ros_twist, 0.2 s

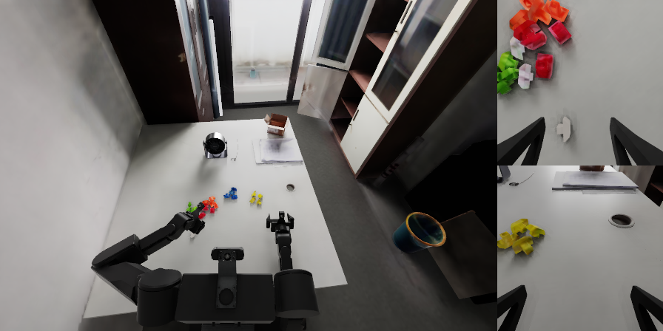R 437 -235 61, 93 0 -36, 1 -100 2, 99. L 370 194 111, 34 -22 -91, -57 -82 -1, 62. Camera -98 -53 1158, 63 -1 -77, -1 -100 1

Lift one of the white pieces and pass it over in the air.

right_twist: {linear: {x: 0.000, y: 0.000, z: 0.000}, angular: {x: 0.00, y: 0.00, z: 0.00}}
right_gripper: {position: 0.099}
left_twist: {linear: {x: -0.076, y: 0.111, z: -0.014}, angular: {x: 0.06, y: 0.14, z: 0.04}}
left_gripper: {position: 0.062}
